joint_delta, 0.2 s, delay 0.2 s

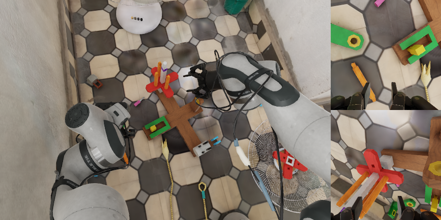R joints -9 13 8 -123 64 140 24, 632 -115 214, 34 59 -73, -88 -7 -47, 60. L joints -6 2 7 -140 -21 138 31, 472 178 152, -3 -24 -97, -24 -94 24, 38. Camera 308 115 1003, 27 -14 -95, -21 -97 8

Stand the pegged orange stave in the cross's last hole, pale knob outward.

R484466500471490500298499 L492552506498598486259501
